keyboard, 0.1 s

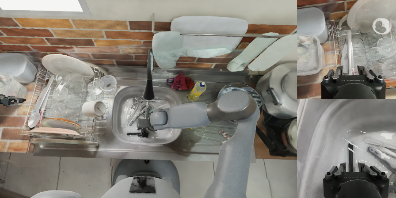R -63 1097 120, -40 91 -10, -5 8 100, 32. L -572 758 231, 6 95 32, 98 0 -18, 40. Camera 1127, 0 96 29, 100 0 0

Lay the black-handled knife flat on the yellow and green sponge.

R> a2 f4 s1 x1
